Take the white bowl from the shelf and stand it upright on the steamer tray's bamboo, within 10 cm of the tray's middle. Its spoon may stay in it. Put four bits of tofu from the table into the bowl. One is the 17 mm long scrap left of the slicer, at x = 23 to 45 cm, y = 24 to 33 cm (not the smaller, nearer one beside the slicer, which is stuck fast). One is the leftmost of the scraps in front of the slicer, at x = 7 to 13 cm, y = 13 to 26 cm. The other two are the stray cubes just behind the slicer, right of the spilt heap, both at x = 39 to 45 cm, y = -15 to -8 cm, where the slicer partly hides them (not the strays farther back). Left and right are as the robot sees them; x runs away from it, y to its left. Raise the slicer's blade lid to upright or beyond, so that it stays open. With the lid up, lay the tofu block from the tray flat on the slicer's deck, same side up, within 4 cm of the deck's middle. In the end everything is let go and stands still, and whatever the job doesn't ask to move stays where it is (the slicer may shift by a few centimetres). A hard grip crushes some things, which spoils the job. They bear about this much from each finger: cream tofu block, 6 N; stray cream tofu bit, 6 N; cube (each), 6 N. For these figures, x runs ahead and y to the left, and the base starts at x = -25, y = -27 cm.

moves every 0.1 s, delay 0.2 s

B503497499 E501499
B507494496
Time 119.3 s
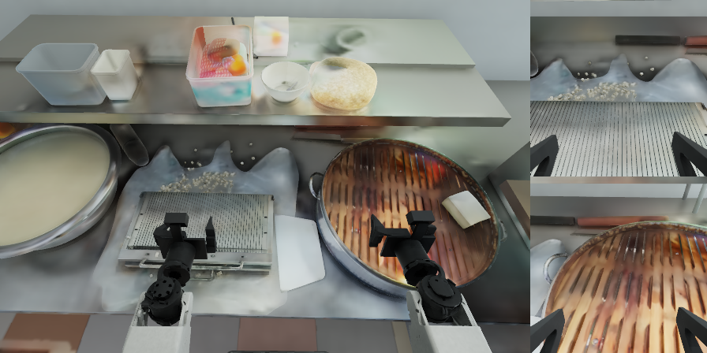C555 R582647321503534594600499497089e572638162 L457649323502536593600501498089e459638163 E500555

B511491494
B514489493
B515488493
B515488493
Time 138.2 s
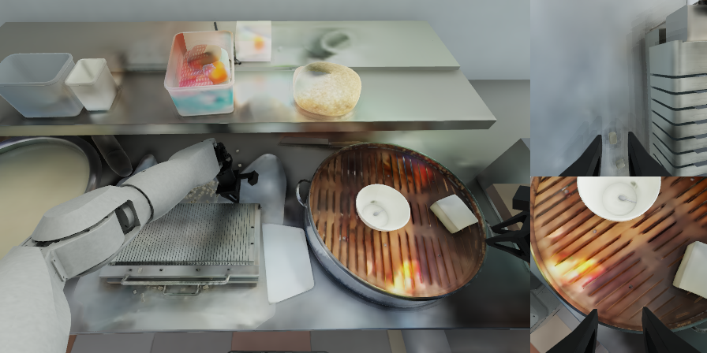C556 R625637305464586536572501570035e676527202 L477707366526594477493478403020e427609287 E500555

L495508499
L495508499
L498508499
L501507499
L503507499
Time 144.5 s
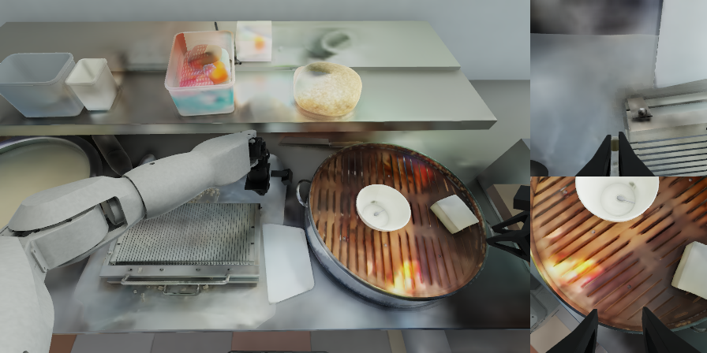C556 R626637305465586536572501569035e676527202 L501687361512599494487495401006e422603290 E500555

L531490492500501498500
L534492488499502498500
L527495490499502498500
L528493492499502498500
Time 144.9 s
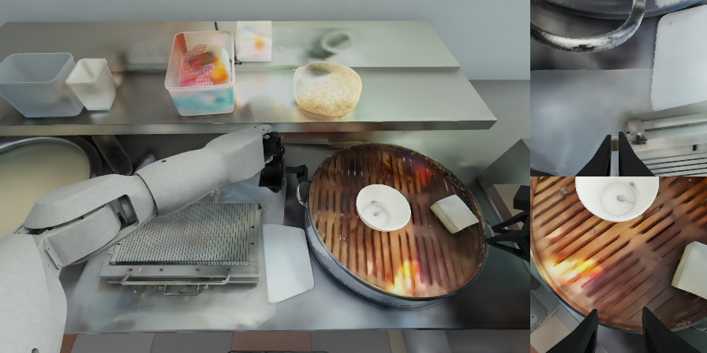C556 R626637305465586536572501569035e676527202 L514681359515599494485496401006e427604292 E500555

L530491491500502498500
L535488490
L527491492499502498500
L528490493500502498500
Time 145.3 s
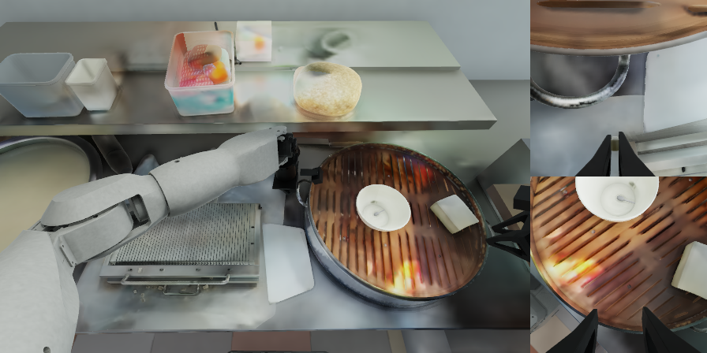C556 R626637305465586536572501569035e676527202 L523679356516598493483496401006e432605293 E500555

L530489493500502498500
L535487492
L528489494500502498500
L528489494500502497500e517505501
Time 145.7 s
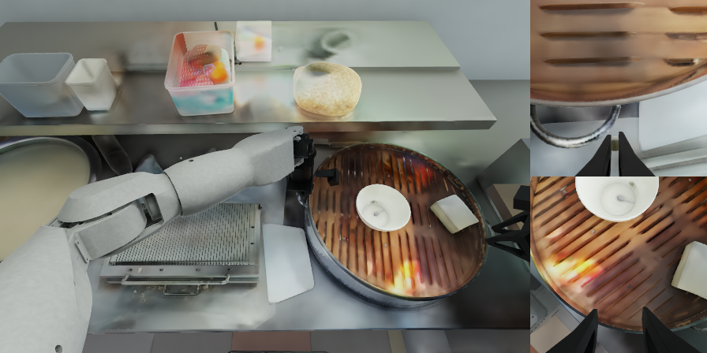C556 R626637305465586536572501569035e676527202 L536675353518598493481496402006e438605295 E500555

L529490493500502498500e519506501
L535491491500502498500
L527497488498502498500
L528496489498503497500
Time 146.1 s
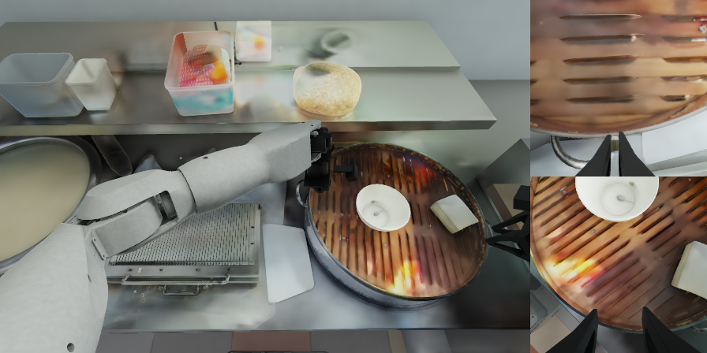C556 R626637305465586536572501569035e676527202 L545670352522597494479499402006e444606296 E500555

L529496490499503497500
L535495490500503497500
L528495491500503498500
L529496491499503497500
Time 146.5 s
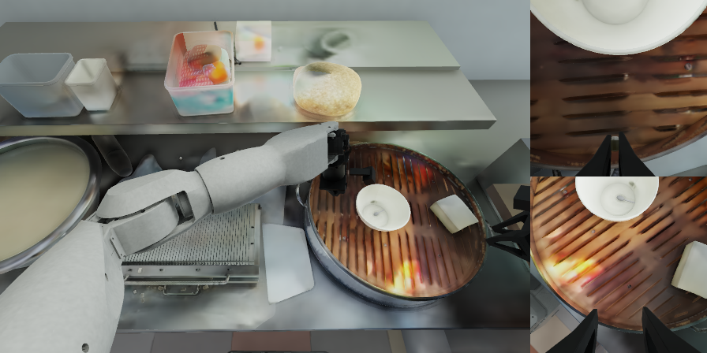C556 R626637305465586536572501569035e676527202 L558668348525597492475498403006e452607297 E500555

L531498492499503497500
L536498492499503496500
L527498491500503497500
L528504490499502497500
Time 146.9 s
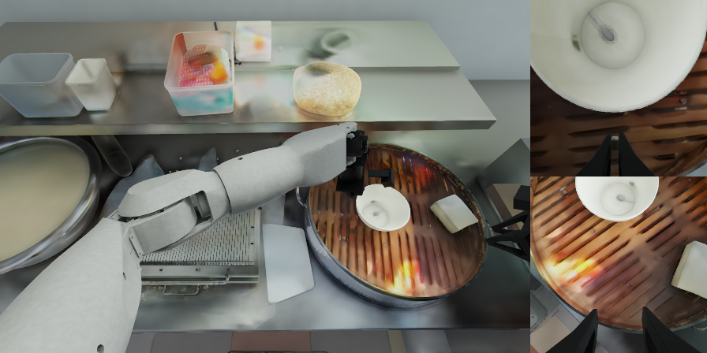C556 R626637305465586536572501569035e676527202 L569666346528596491472499404006e460607297 E500555

L530511493499502498500e528510492
L530514494
L531518488499502499500
L527519490
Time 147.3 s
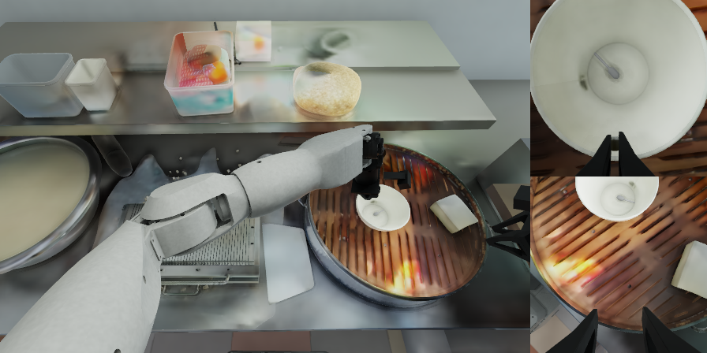C556 R626637305465586536572501569035e676527202 L580668345530595491470500405006e469609295 E500555

L520522494
L513518495
L509515495
L507513496
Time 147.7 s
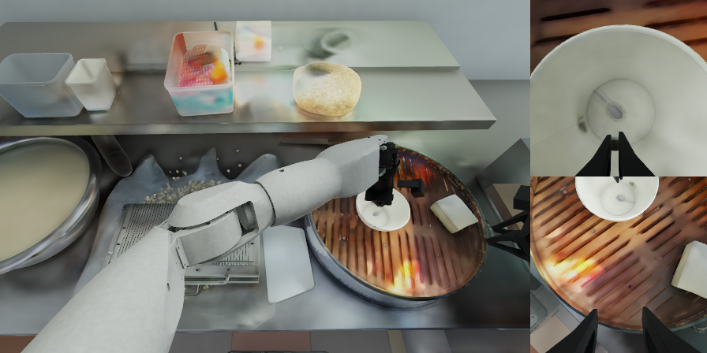C556 R626637305465586536572501569035e676527202 L588673343532594490469500405006e478611293 E500555

L505513496
L505512496
L505510496
L504509497
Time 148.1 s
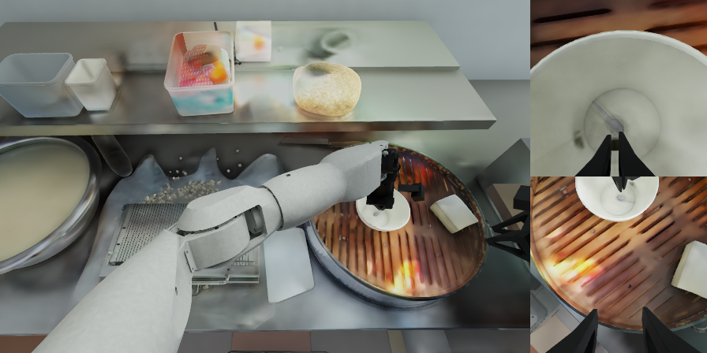C556 R626637305465586536572501569035e676527202 L590678342532594490469500405006e482612291 E500555

L504509497
L503510497
L503508497
L502505497500501499528
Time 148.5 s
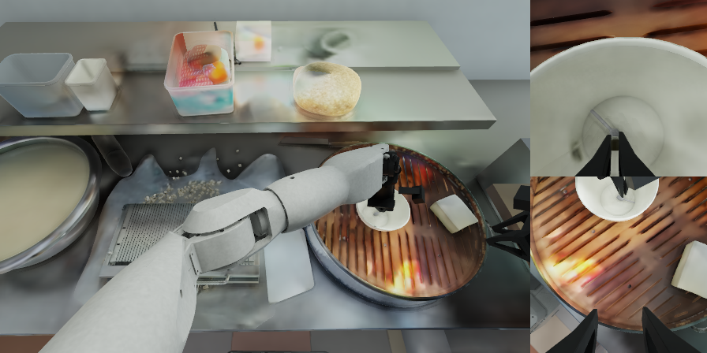C556 R626637305465586536572501569035e676527202 L591681342532594490469500405006e483613290 E500555

L501503497500501499528
L500502497500500500516
L500502498
L499502499
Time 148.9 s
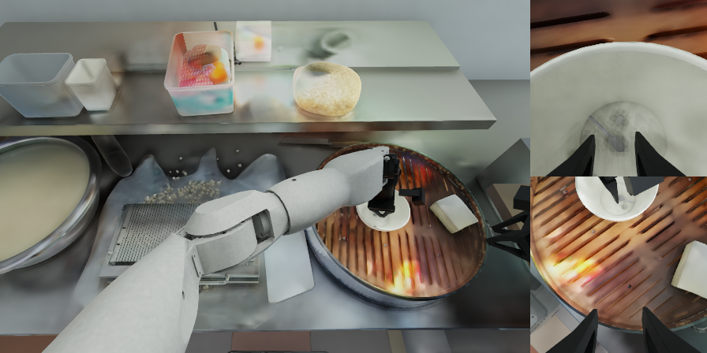C556 R626637305465586536572501569035e676527202 L592682342532594490468500405032e484613290 E500555

L499502499
hold
hold
hold
hold
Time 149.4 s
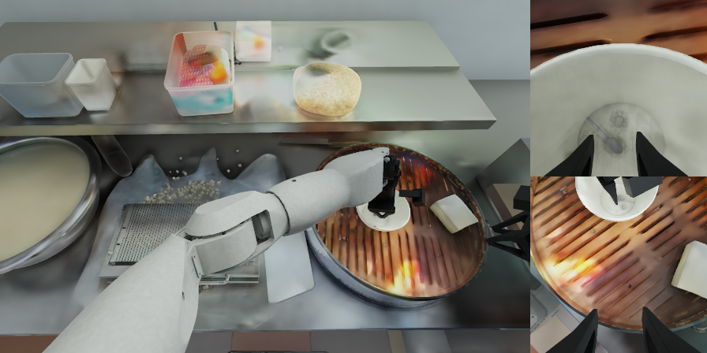C556 R626637305465586536572501569035e676527202 L592682341532594490468500405033e483613290 E500555

hold
L494479500
L487459500
L474457504500500501500
L465463512501498502500
L459481513501496503486
L459493511501496504486
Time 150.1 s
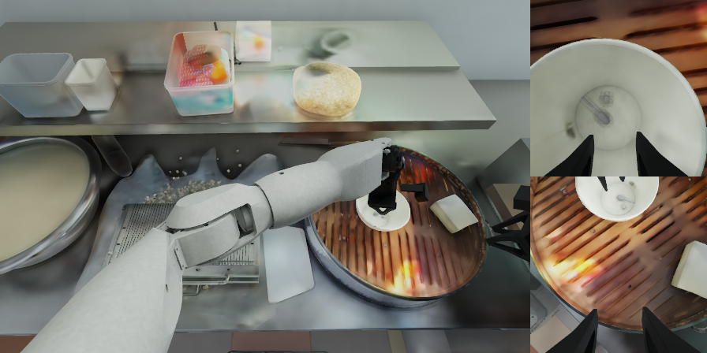C556 R626637305465586536572501569035e676527202 L584668340531595489469500405033e473611293 E500555

L463499508501496504493
L465502507501496504500
L464503509501496504500
L462505510500496505500
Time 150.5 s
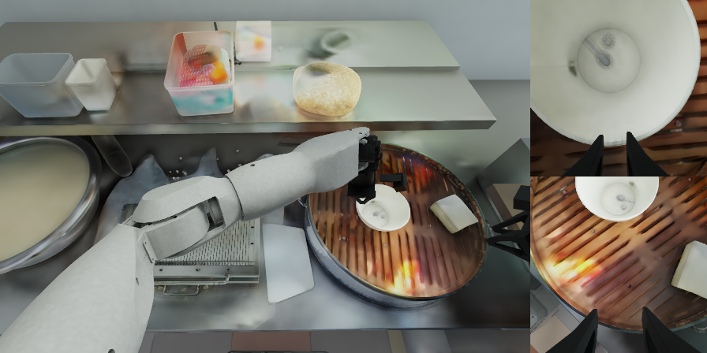C556 R626637305465586536572501569035e676527202 L571667343527596492474499403018e462609295 E500555

L475503508500497503500
L476503509501498503500e486503496
L472504508501498503500e484504495
L467508506500497503500
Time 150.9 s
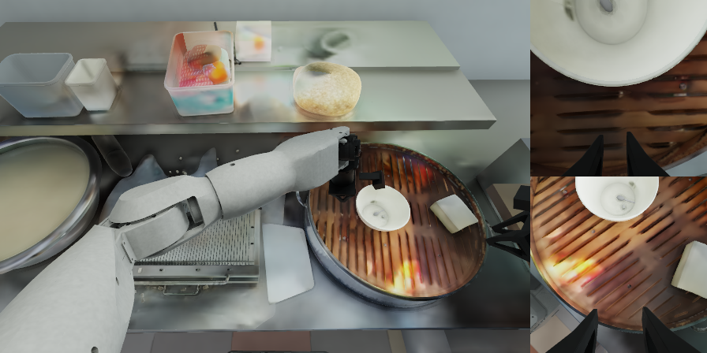C556 R626637305465586536572501569035e676527202 L558669347521598494479499402018e452609295 E500555

L474508504499497502500
L474509505500498502500
L472510506500498502500
L466511506500498503500
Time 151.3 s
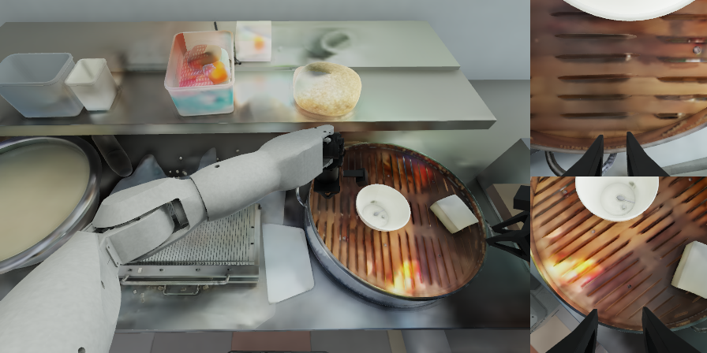C556 R626637305465586536572501569035e676527202 L547671350519598496483499401018e446610293 E500555

L475508505
L475509506500498502500
L473509506500498501500e486506491
L466512507500498502500e483507489
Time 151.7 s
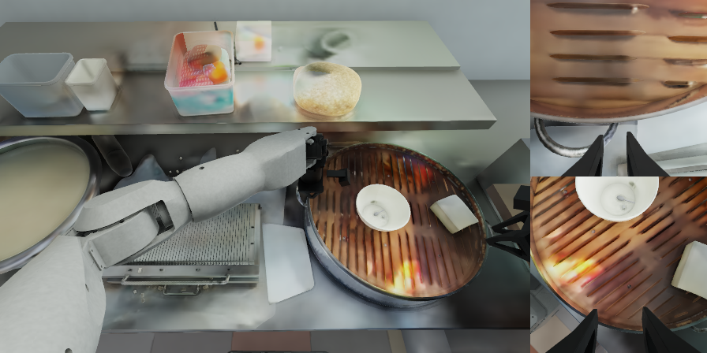C556 R626637305465586536572501569035e676527202 L536674352516599496486499401018e440610292 E500555

L475511503
L475509504499499502500
L473509506500499502500
L466511507500498502500
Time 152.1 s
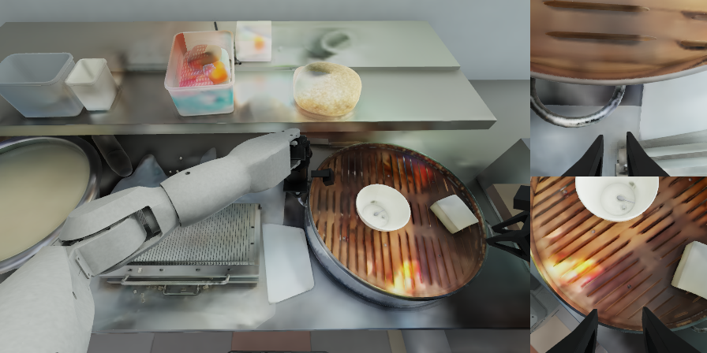C556 R626637305465586536572501569035e676527202 L526678355513599497488499401018e434611289 E500555

L475509505
L475510505500499502500
L472510507500499502500
L466511508500498502500e487504490
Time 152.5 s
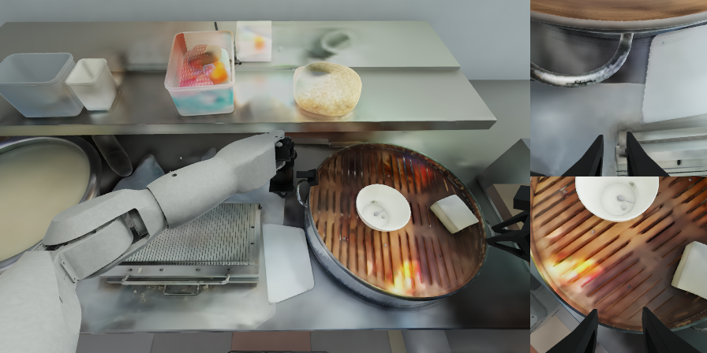C556 R626637305465586536572501569035e676527202 L515682357511599497491498400018e429611287 E500555

L474508506e491506491
L474511503499498502500
L473512503499499502500
L467512506500498502500
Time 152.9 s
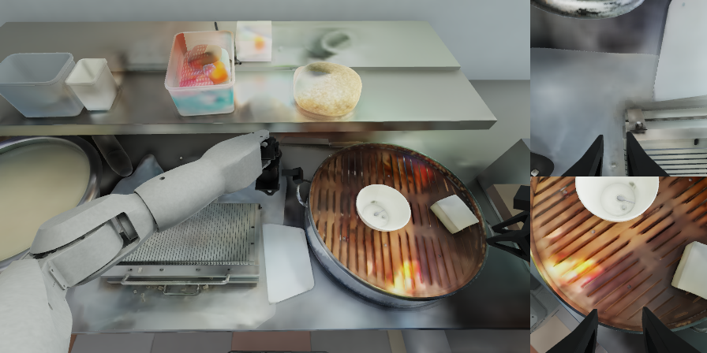C556 R626637305465586536572501569035e676527202 L505684360508600499493499400018e425612284 E500555

L475509505
L473510505500498502500
L472510506500499502500
L467511507500498502500
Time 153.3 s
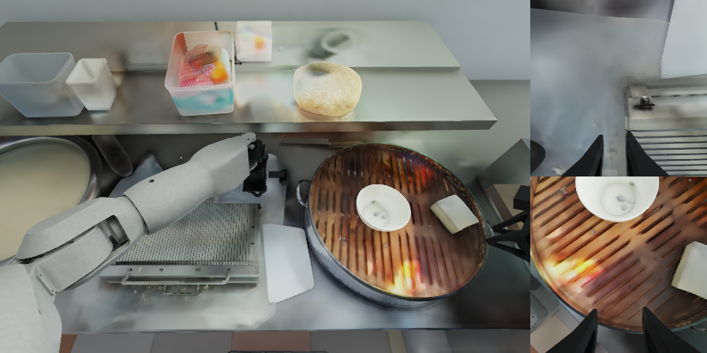C556 R626637305465586536572501569035e676527202 L495688362506600499495499400018e422612283 E500555

L475508506
L474510505499498501500
L474510506499499501500
L474510506500498502500
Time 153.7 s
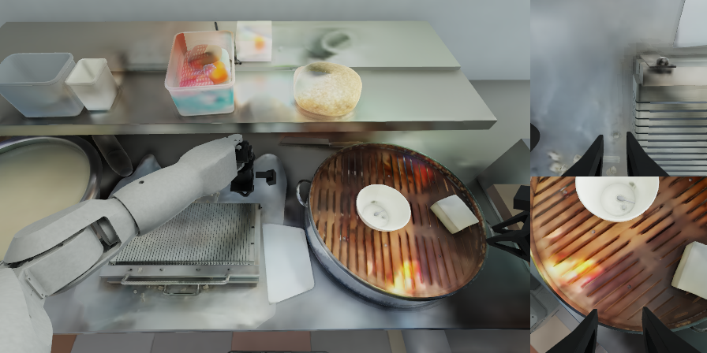C556 R626637305465586536572501569035e676527202 L484692364503600499498499400018e418611281 E500555

L477508504e497504495
L481508503499499501500e500504496
L487510500497500501500
L490509499497499501500
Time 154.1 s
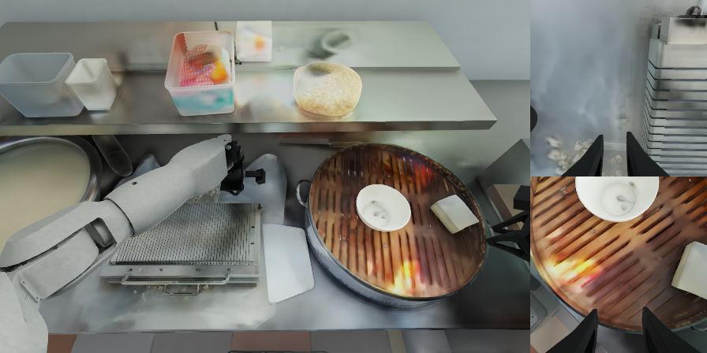C556 R626637305465586536572501569035e676527202 L475694367501600500500500400018e417612280 E500555

L493506500
L495504501498500500500
L495504501
L495504502
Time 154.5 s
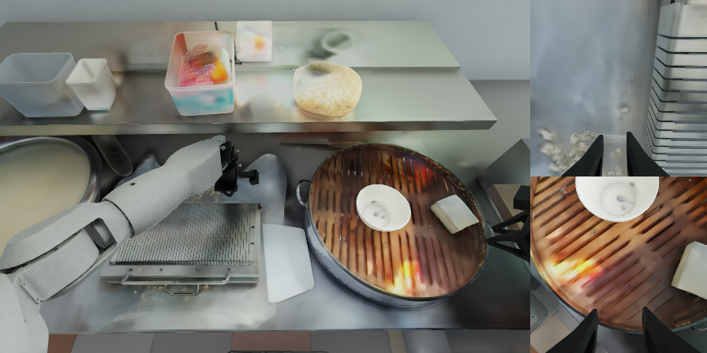C556 R626637305465586536572501569035e676527202 L471697367500600497501497400018e417612280 E500555

L496503501499500500500
L497503501
hold
hold
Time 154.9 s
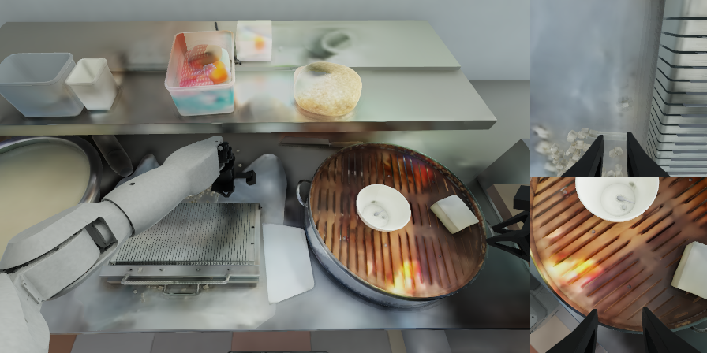C556 R626637305465586536572501569035e676527202 L468699367499600496502496400018e418612280 E500555

L502500500
L502499500
hold
hold
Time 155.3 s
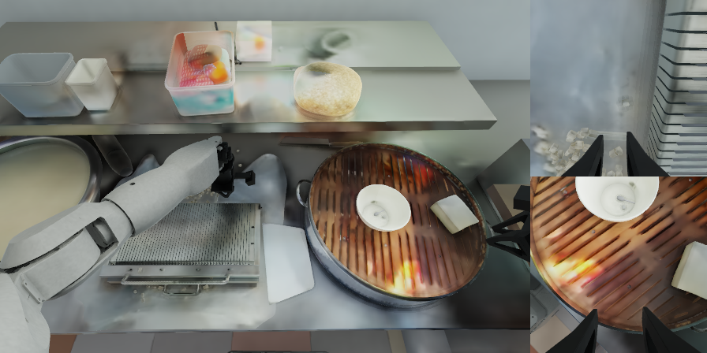C556 R626637305465586536572501569035e676527202 L468699367499600495501495400018e418612280 E500555

hold
L501508498495500500500
L501514496491500501500
L502514497491500501500
L504507500495500500500
L502504501497500500500
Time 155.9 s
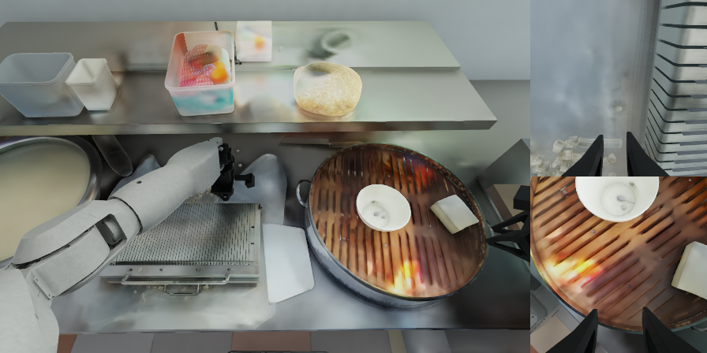C556 R626637305465586536572501569035e676527202 L468704365498599487501487401018e422613282 E500555

L500505500496500501500
L499507499495500501500
L500506500496500500500
L503505500496500500500
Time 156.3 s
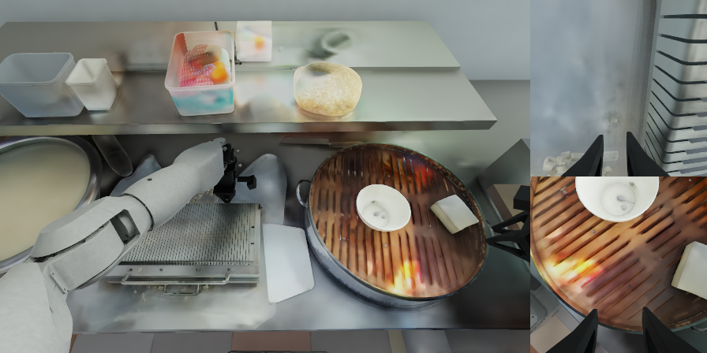C556 R626637305465586536572501569035e676527202 L468707364497598479501479402018e427613284 E500555

L501505500496500500500
L500503501
hold
hold
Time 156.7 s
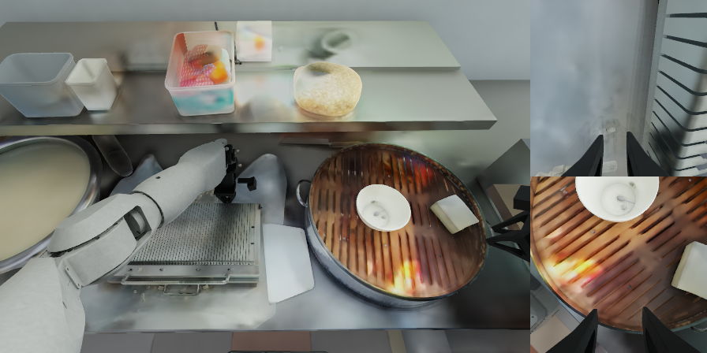C556 R626637305465586536572501569035e676527202 L469709364498597475501475403018e431614286 E500555

hold
hold
hold
hold
hold
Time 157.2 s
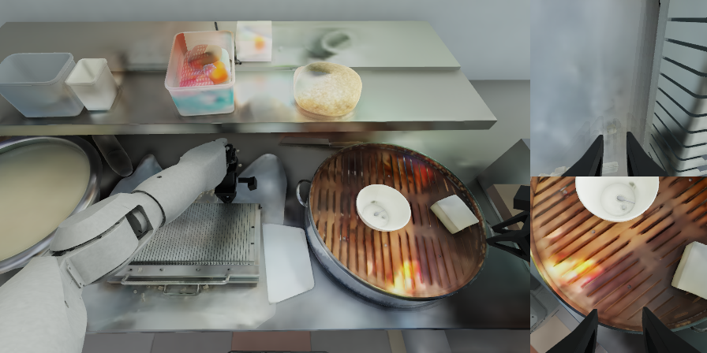C556 R626637305465586536572501569035e676527202 L469709364498597475501475403018e432614286 E500555

L498505500
L497508500
L498507499
L501507498
L501508499
L501507499
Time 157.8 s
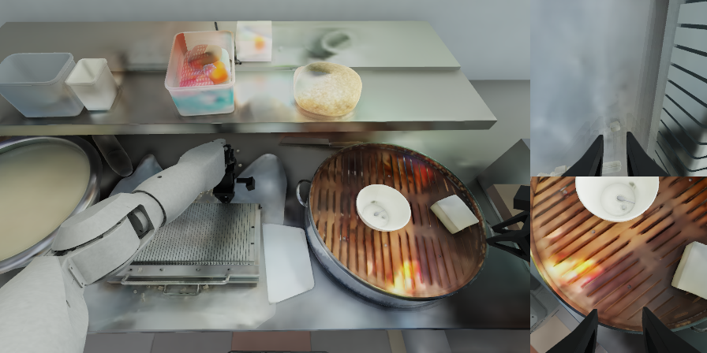C556 R626637305465586536572501569035e676527202 L467710365498597475501475403018e433614286 E500555

L502508497
L502510497
L501509497
L502506497
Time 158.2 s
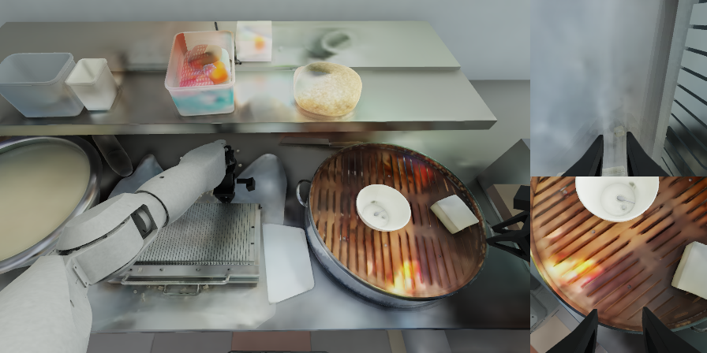C556 R626637305465586536572501569035e676527202 L467712365498597475501475403018e434614286 E500555

L502505497
L501505497
L501505497
L501505498
L501505498
L501504498
L501504498
L501505497
L501505498
L501504498
L501504498
L501504498
L501505498
L503501497
L505497497
L504502497
L505506497
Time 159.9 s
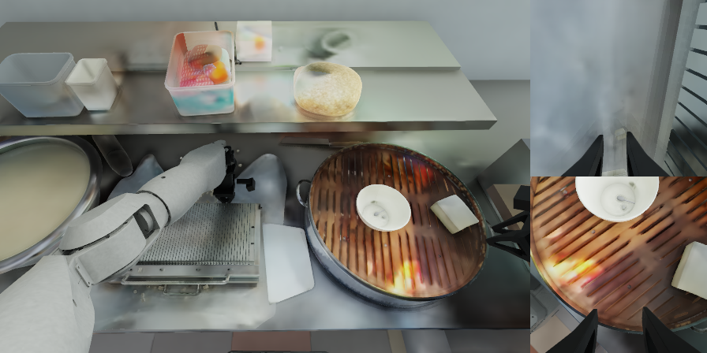C556 R626637305465586536572501569035e676527202 L468712365497597475501475403018e435614287 E500555

L504505498499500500491
L504504498500500500491
L504504496
L503503494
